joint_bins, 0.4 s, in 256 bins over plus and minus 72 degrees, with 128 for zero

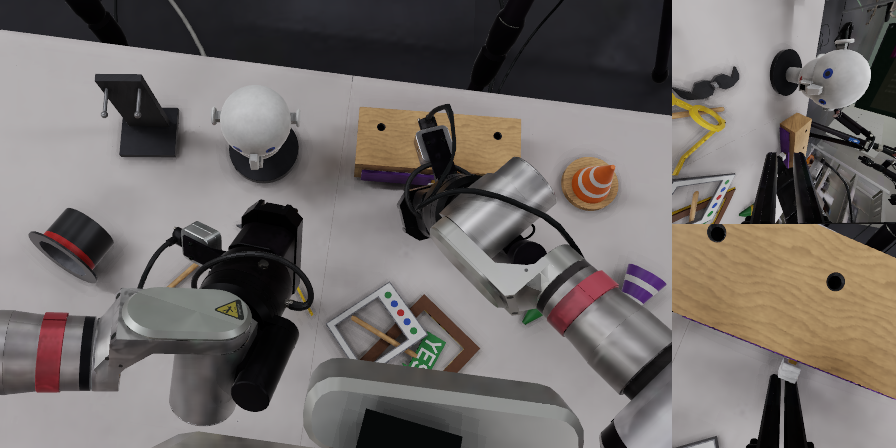R joints -47 -25 48 -66 152 -51 116, 397 -92 30, 31 13 -94, 38 -93 0, 2. L joints -39 42 -74 -111 -23 65 -98, 320 94 129, 71 -15 -69, 70 3 72, 15. Camera 129 11 934, 24 3 -97, 13 -99 0

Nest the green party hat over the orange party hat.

136 120 129 103 133 116 135 7 128 128 128 128 128 128 128 46
